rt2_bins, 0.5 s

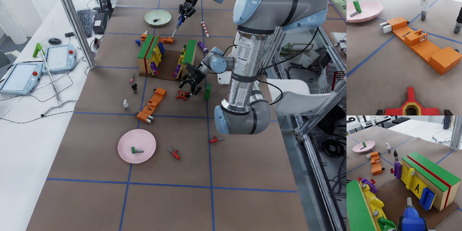R 378 -227 240, 46 62 -64, 71 -69 -15, 26. L 354 228 28, 60 37 -71, 52 -86 0, 87. Camera 377 1112 1026, 3 -58 -82, -100 -4 0

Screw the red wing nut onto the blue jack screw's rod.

0 128 128 128 128 128 128 255 131 130 125 128 128 128 0
